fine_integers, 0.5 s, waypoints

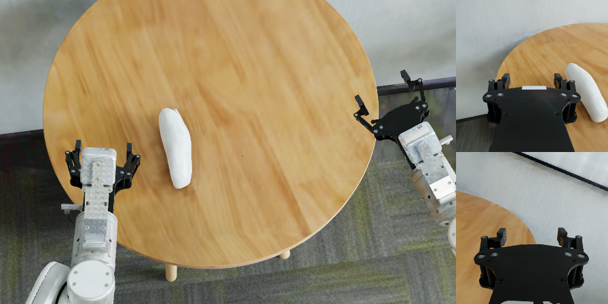R 588 -234 144, 95 29 -11, 31 -89 34, 70. L 535 206 112, 91 0 -42, -7 -98 -16, 70. Camera 178 40 1056, 34 -3 -94, -8 -100 0
58809,-23363,14351,21948,7308,20798,6960,53543,20561,11193,-25555,2287,-16427,6960

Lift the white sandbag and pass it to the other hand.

58809,-23363,14351,21948,7308,20798,6960,50242,14671,7913,-27466,-1672,-13372,6960
